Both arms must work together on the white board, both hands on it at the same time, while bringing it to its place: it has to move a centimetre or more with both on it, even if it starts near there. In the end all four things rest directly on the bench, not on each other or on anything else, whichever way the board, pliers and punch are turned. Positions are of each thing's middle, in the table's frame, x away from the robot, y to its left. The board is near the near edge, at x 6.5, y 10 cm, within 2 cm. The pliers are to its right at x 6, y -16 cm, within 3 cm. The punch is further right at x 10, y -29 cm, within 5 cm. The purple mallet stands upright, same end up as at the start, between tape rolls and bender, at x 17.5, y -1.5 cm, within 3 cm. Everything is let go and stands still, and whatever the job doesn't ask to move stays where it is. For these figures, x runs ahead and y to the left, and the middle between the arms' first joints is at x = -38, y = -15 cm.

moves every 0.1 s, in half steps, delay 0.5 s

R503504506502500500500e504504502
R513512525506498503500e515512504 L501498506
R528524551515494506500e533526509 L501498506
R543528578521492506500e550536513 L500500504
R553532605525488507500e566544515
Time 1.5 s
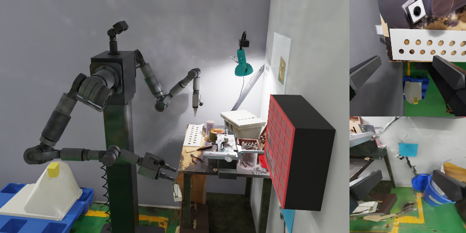C520 R497691570593536490491496401080e346666576 L535689779499600501489501401080e480667792

R563530634529482511500e584550517
R569524658532480513500e603552521
R571512679530474513500e619550521
R565500696526468515500e633544522
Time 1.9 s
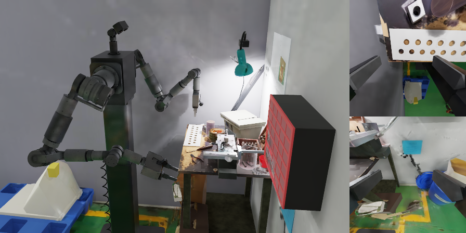C520 R502696581591540497494507400080e353671578 L535689779499600501489501401080e480667792

R556490703520466518500e645536523
R542482705514462519500e653524524
R527478696506460517500e659510523
R513478676496460517500e661496521
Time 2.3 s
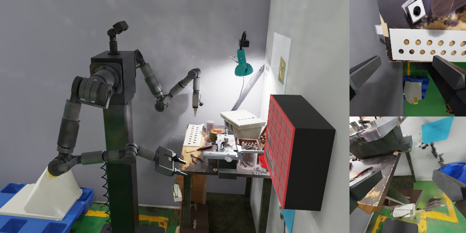C520 R515703614585548521507530405080e373680582 L535689779499600501489501401080e480667792

R502480649486462516500e661482519
R495486621477464514500e659468519
R495492587471470513500e649456518
R500496552467476510500e637446518
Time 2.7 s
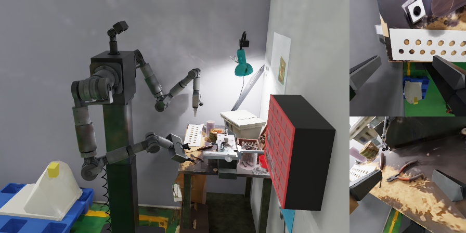C520 R522703657566557548525544414080e404685587 L535689779499600501489501401080e480667792

R507496525462482504500e624440515
R512498501462488502500e610436514
R519496486464492500500e592438512
R524494475466496500500e576442512
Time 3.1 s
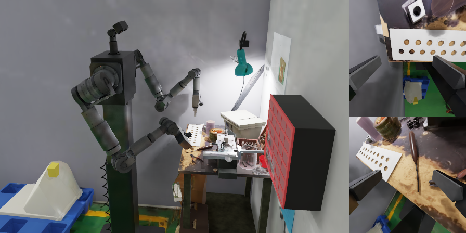C520 R519703684541575551542534416080e438678591 L535689779499600501489501401080e480667792

R521490474472498499500e559450510
R518490476479498496500e543462503
R512494485490500497500e522480500
R505496493e508492501
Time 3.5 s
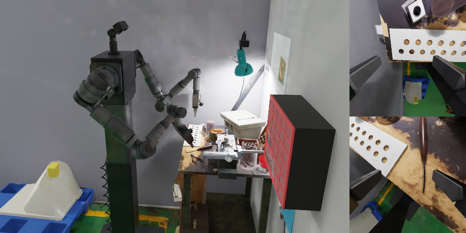C520 R520704685535587534548515413080e458668594 L535689779499600501489501401080e480667792

hold
hold
R498502496
R500502496
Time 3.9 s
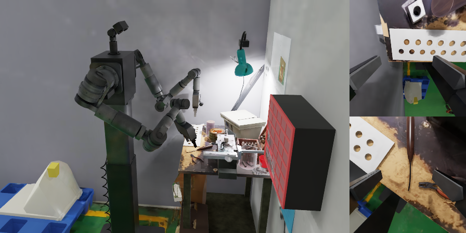C520 R524702680535591521548501412080e468660595 L535689779499600501489501401080e480667792

R500502498
hold
R502510500500500500464
R504520500500500500464
R504524498498500500484
R502526498e479518510
R504526500e475520511
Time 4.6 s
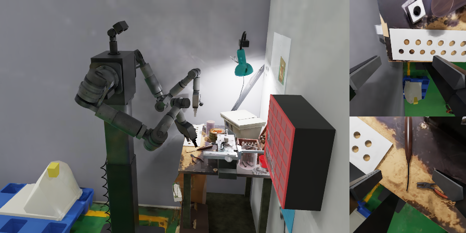C520 R524702680535591521548501412080e469660595 L535689779499600501489501401080e480667792

R502526504
R504524504
R504524504
R506522503
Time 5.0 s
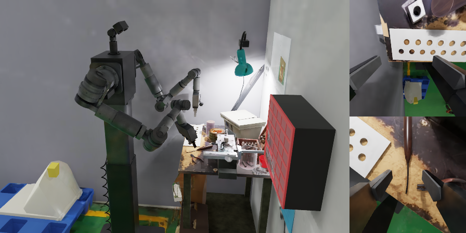C520 R526706679536591519548499412046e468661595 L535689779499600501489501401080e480667792

R506520501
R504510502
R502506502e489508507
R502506502e489508507
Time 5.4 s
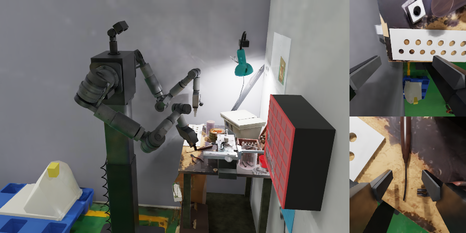C520 R527711680536591520548500412045e465663597 L535689779499600501489501401080e480667792

R498508502
R500506500
R500502500500500500460
R500500500500498500460
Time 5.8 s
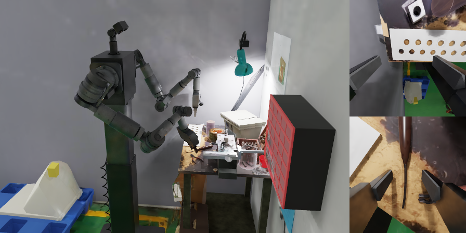C520 R528714681536591519548500412045e464664597 L535689779499600501489501401080e480667792

R500500500500498500475
R500500500500500500495
hold
hold
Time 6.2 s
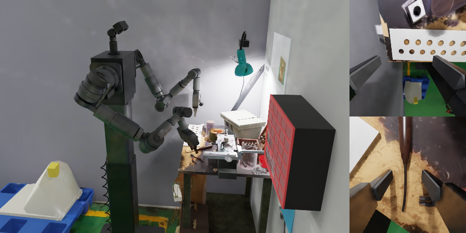C520 R528715681536591520548500412015e463665598 L535689779499600501489501401080e480667792

hold
R500490500
R500480500
R502476500
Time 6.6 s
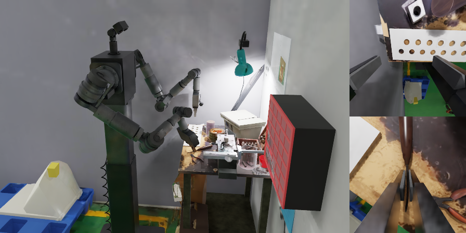C520 R528715681536591520549500413005e463664598 L535689779499600501489501401080e480667792

R502474500
R500474502
R502474502
R502486502
R502496502
hold
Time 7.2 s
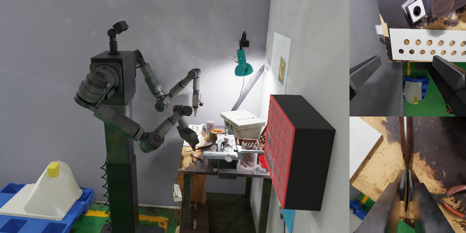C520 R528711680535592520549500413005e464664598 L535689779499600501489501401080e480667792

hold
hold
R496500484502502500496e489510489
R488500441504506502496e464534464
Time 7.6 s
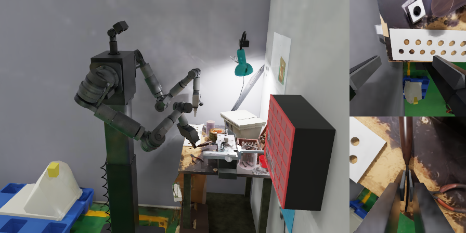C520 R528708681535592520549500413005e465663598 L535689779499600501489501401080e480667792

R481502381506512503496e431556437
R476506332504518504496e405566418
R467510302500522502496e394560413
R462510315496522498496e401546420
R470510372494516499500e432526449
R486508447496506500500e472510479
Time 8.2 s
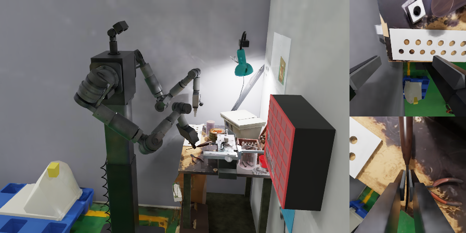C520 R526706664536591521544503410005e455670590 L535689779499600501489501401080e480667792

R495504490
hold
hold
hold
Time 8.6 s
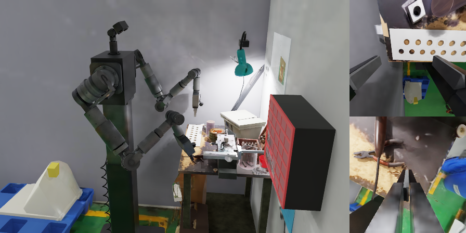C520 R520708634539591514533501405000e442677578 L535689779499600501489501401080e480667792

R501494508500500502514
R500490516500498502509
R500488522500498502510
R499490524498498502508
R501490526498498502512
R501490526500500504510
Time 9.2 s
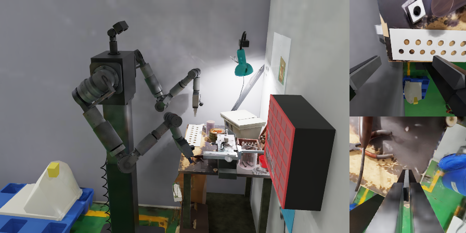C520 R519708633538592513532501405009e440678577 L535689779499600501489501401080e480667792

R499490526500500504510
R499492524498498502508
R500494516
R501496514
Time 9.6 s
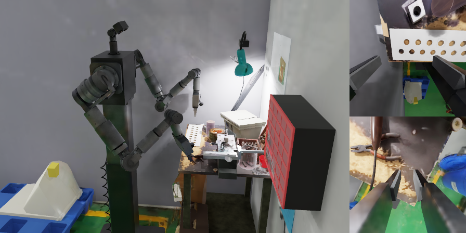C520 R519706638536592513534500406026e443677581 L535689779499600501489501401080e480667792

R500496516
R498496516500498502500
R500498516
R499498514
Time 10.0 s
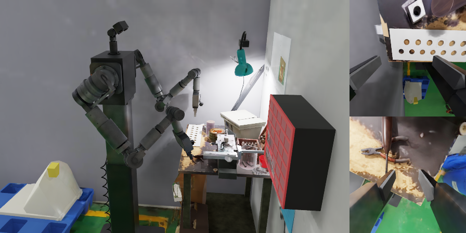C520 R519704642534593513534500406036e446676585 L535689779499600501489501401080e480667792

R499498514500500502500
R499498512
R501498508
R501500506498498502500
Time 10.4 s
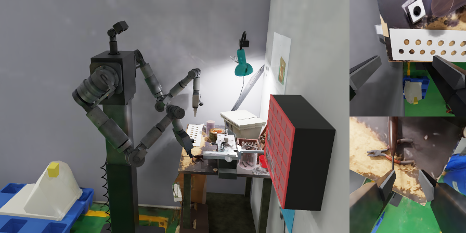C520 R519703645533593513535501406036e447675587 L535689779499600501489501401080e480667792

R499500508
R499498510
R499500508
R501500506
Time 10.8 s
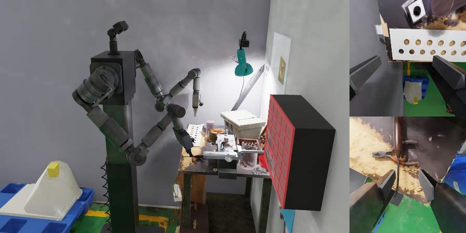C520 R519703647533594513535501406036e448675589 L535689779499600501489501401080e480667792

R501500506
R499500506
R498500504
R500500504
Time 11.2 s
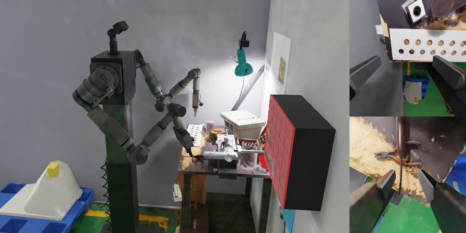C520 R518703649532594513536500407036e449674591 L535689779499600501489501401080e480667792

R500500504
R498500504500500502500
R499500506
R501500506
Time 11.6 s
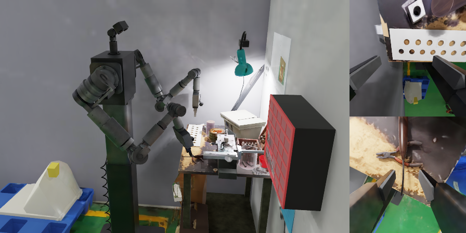C520 R518703650531594513536500407036e449674591 L535689779499600501489501401080e480667792

R501500506
R500500504
R498498504
R498500504
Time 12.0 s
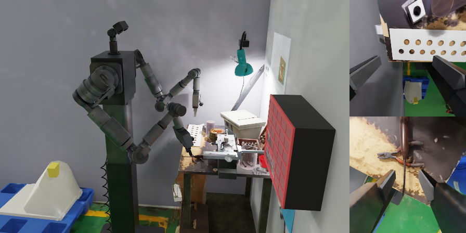C520 R518703651531594513536501407036e449674592 L535689779499600501489501401080e480667792

R500500504
hold
hold
hold
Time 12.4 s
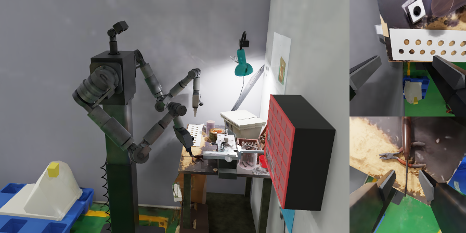C520 R518703652531594513536501407036e450674593 L535689779499600501489501401080e480667792

hold
R504510500
R506520501
R502516500
R504514500
R506516499
R504516500
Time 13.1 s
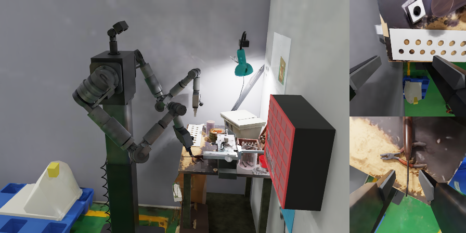C520 R519703652531594513536501407036e450674593 L535689779499600501489501401080e480667792

R502514502
R502514502
R502514502
R502510500
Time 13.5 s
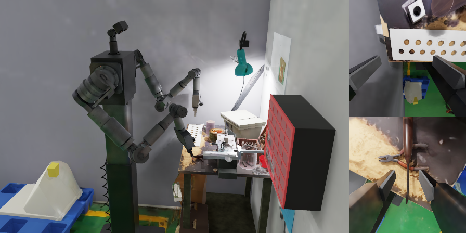C520 R520707653531594513536501407036e449674593 L535689779499600501489501401080e480667792

R502508500
R502508500
R500506500
R500504500
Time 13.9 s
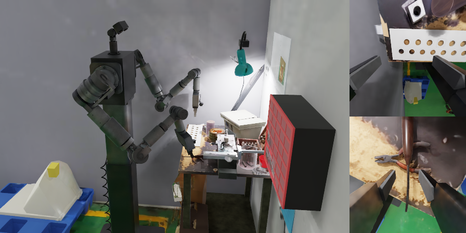C520 R521709653531594513536501407036e448675593 L535689779499600501489501401080e480667792

R500502500498498502464
R500502500498498502464
R500502500500500500485
hold
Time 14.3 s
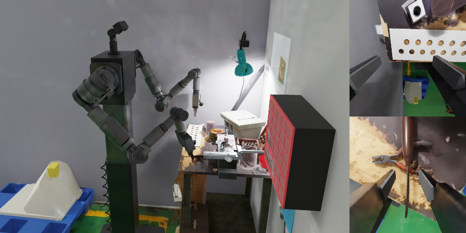C520 R521711653531594513536501407036e448675593 L535689779499600501489501401080e480667792

hold
hold
R500490500503500494497
R502482500505500487497
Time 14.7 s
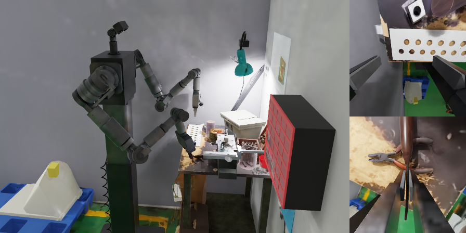C520 R521712653530595512536500407004e448675593 L535689779499600501489501401080e480667792

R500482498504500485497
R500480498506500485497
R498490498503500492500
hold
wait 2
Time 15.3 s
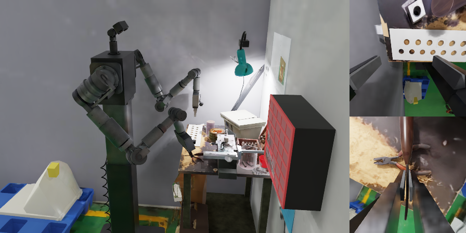C520 R522707654539591516537501407001e446676591 L535689779499600501489501401080e480667792

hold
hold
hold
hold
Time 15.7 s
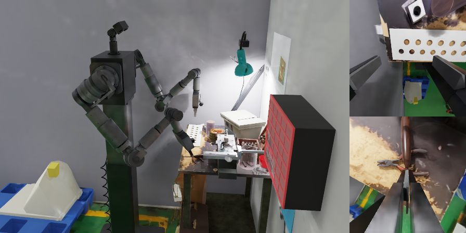C520 R522707653541590516537500407000e445676586 L535689779499600501489501401080e480667792

R521488504503500490500e512494477
R552468517509500467500e536478424
R560462518514496458500e552462384
R537478504511494471500e542462401
R515496490501498490500e519480454
R503502492
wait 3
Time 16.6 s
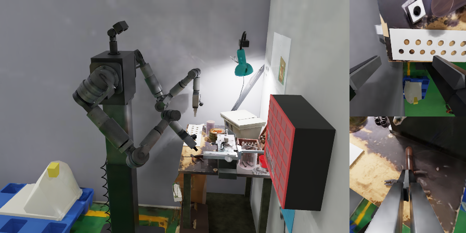C520 R531701657560576525538501407000e451672574 L535689779499600501489501401080e480667792

R506506503500498500538
R511510507500498500538
R515514504500500500521
R515514506
R515514506
R515514508
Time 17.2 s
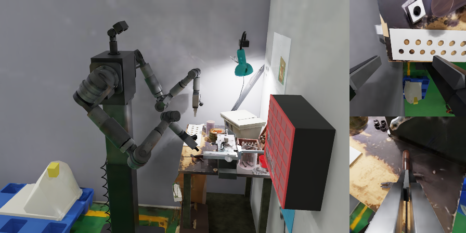C520 R532702657560576526539501408028e452671571 L535689779499600501489501401080e480667792

R509508505
R506508503
R511510505
R509510505
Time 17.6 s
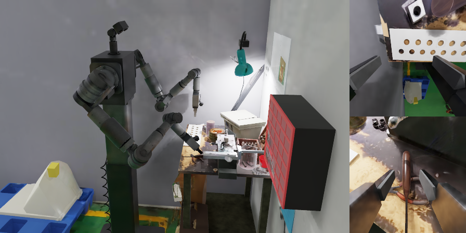C520 R535705659560576526539501408038e453671572 L535689779499600501489501401080e480667792

R506508503
R508510503
R508510503
R504506504
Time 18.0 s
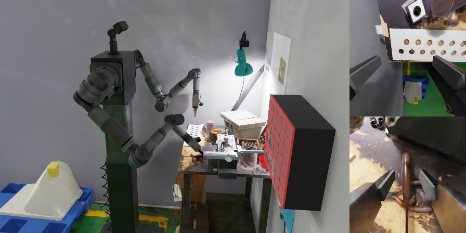C520 R537707659560576526539501408038e453671573 L535689779499600501489501401080e480667792

R504506504
R504508502
R504508502
R504508502
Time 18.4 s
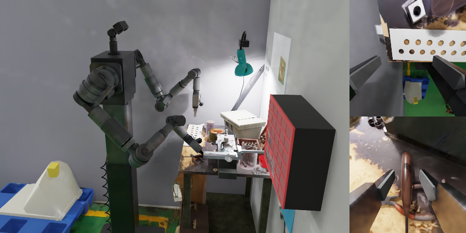C520 R538709660560576526539501408038e454671574 L535689779499600501489501401080e480667792

R504506502
hold
R502504500
R502506502
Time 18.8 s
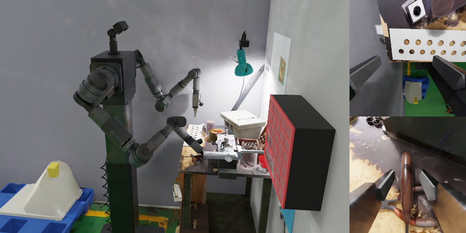C520 R539710661560576526539501408038e454671574 L535689779499600501489501401080e480667792

R502506502
R500504502e491506507
R502504500e491506507
R500506502
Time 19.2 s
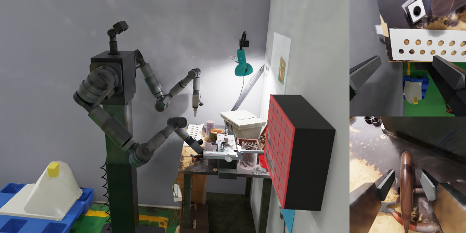C520 R540711661560576526539501408038e454671575 L535689779499600501489501401080e480667792

R500504502
R500504500
R502504500
R502504500
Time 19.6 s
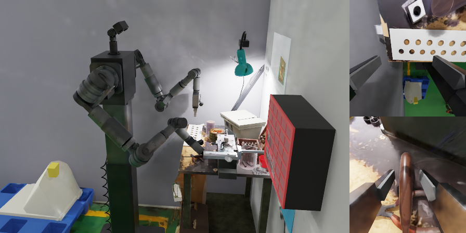C520 R540712661560576526539500408038e453671575 L535689779499600501489501401080e480667792

R502506500
R502504502
R500504502
hold
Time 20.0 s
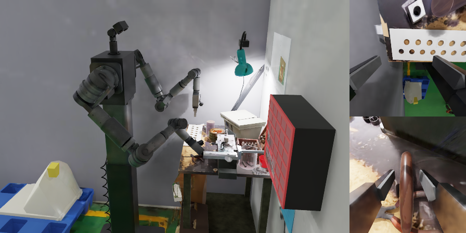C520 R541712661560576526539501408038e453671576 L535689779499600501489501401080e480667792

R500502500500500500462
R500502500500500500462
R500502500500500500481
R500500500500500500481
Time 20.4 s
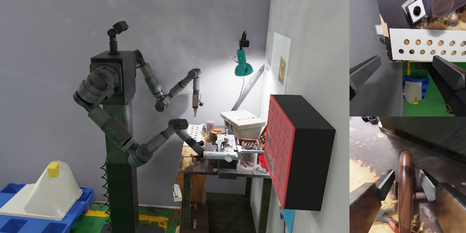C520 R541713661560576526539501408038e453672576 L535689779499600501489501401080e480667792

R500500498500500500481
hold
hold
hold
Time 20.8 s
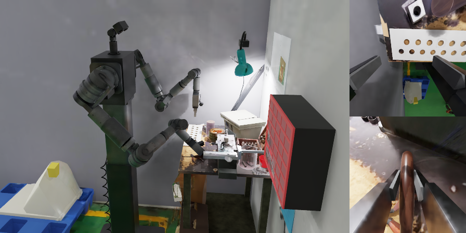C520 R541713662560575526539501408020e452672576 L535689779499600501489501401080e480667792

hold
R502492500502500496490
R502482500503500490490
R498480500505500489490
R494482499505500491490
R494482497505502491490
R496480496505502489490
R498490498
hold
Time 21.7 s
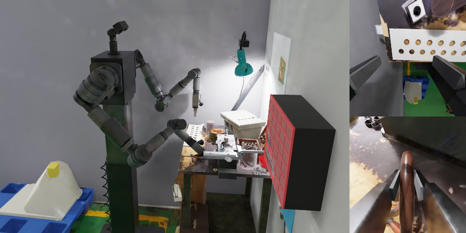C520 R541710662564572528539500408020e451673575 L535689779499600501489501401080e480667792

hold
hold
R500500498500502500490e496502504
R497498492500510500490e480514520
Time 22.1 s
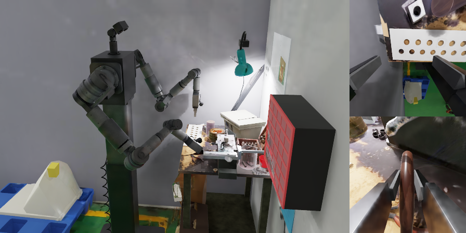C520 R540707662569567529539501408020e448674573 L535689779499600501489501401080e480667792

R494496485502522498490e460526540
R489498473504532498490e440534557
R481504458504538500490e425536566
R474508440502544502490e417534571
R466512429502546504490e417526569
